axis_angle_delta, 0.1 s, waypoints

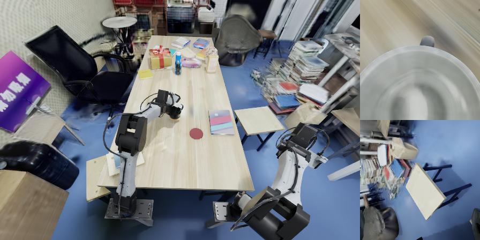R 234 -506 222, 41 -69 -59, -46 41 -79, 98. L 559 62 99, 60 -45 -66, -59 -81 2, 78. Camera -113 34 802, 64 -1 -77, 2 -100 3

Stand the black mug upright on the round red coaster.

right position: 0.0 0.0 0.0; rotation: -0.25 -0.14 -0.96 0.4; gripper: 9.8
left position: -2.3 -2.3 3.1; rotation: -0.34 -0.83 0.45 3.6; gripper: 3.8
